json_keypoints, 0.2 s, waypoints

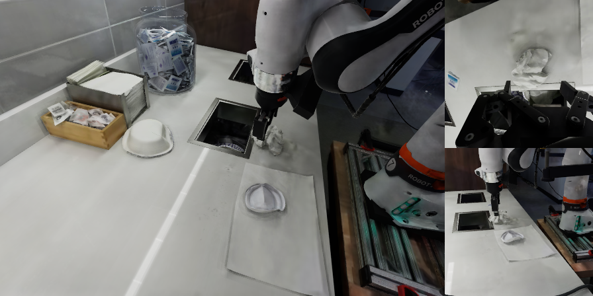R 383 1 71, -9 -33 -94, 14 93 -34, 88. Camera 379 516 416, 17 -73 -66, -94 -32 10
{"arm": {"points": [393.8, 39.7, 183.7, 375.5, -49.5, 88.8, 390.6, 50.7, 52.7]}}

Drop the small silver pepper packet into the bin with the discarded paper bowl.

{"arm": {"points": [388.5, 39.6, 179.7, 372.8, -52.3, 86.8, 388.9, 47.3, 48.4]}}
